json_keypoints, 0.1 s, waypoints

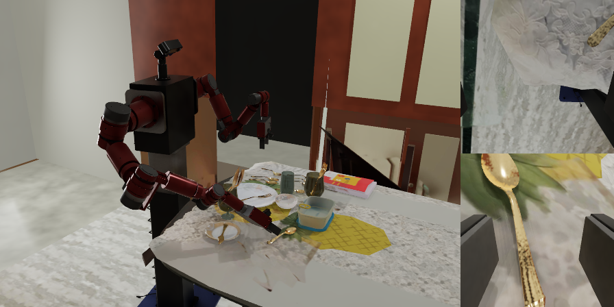R 631 -336 46, 72 31 -62, 61 -72 34, 46. L 381 434 120, 2 -1 -100, 3 -100 1, 78. Camera 937 -1680 859, -32 88 -34, 94 34 0
{"right": {"points": [545.4, -373.6, 121.0, 611.1, -312.1, 34.9, 651.6, -359.7, 57.5]}, "left": {"points": [378.2, 435.2, 239.6, 382.2, 385.5, 119.9, 379.7, 483.4, 119.3]}}

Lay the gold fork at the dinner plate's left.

{"right": {"points": [548.3, -367.2, 130.9, 614.1, -305.8, 44.8, 654.6, -353.3, 67.6]}}
